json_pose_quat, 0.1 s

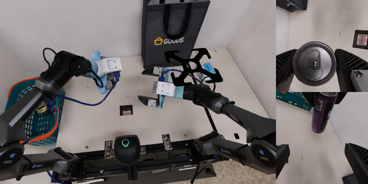R 257 -56 197, 50 80 -33, 79 -26 56, 93. L 303 79 229, 46 -33 -82, -89 -9 -45, 56. Camera -122 1 734, 54 -5 -84, -11 -99 -1
{"right": {"position": [0.257, -0.056, 0.197], "rotation": [0.108, -0.553, -0.599, -0.568], "gripper": 0.093}, "left": {"position": [0.303, 0.079, 0.229], "rotation": [0.045, -0.677, 0.674, -0.293], "gripper": 0.056}}

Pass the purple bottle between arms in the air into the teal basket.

{"right": {"position": [0.247, -0.061, 0.190], "rotation": [0.120, -0.557, -0.606, -0.556]}, "left": {"position": [0.337, 0.149, 0.234], "rotation": [0.047, -0.781, 0.554, -0.284], "gripper": 0.042}}
